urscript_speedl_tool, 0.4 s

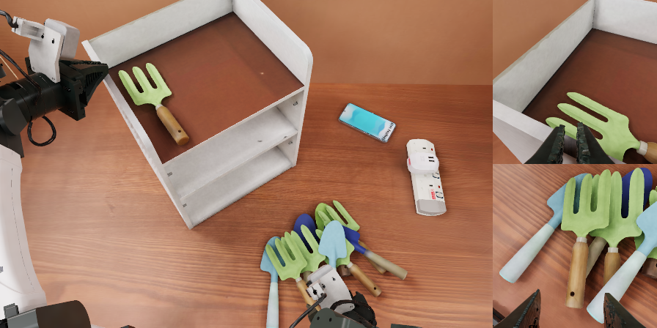R 114 729 104, -30 81 51, 85 -2 53, 40. L -257 448 428, 50 39 78, 84 1 -54, 7. Camera 861, -3 87 49, 100 3 0

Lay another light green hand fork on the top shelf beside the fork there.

speedl(in_tool([0.009, -0.001, -0.005, 0.00, 0.03, 0.01]), a=5) # right
rq_move(140) # right
speedl(in_tool([0.000, 0.000, 0.000, 0.00, 0.00, 0.00]), a=5) # left
rq_move(238) # left
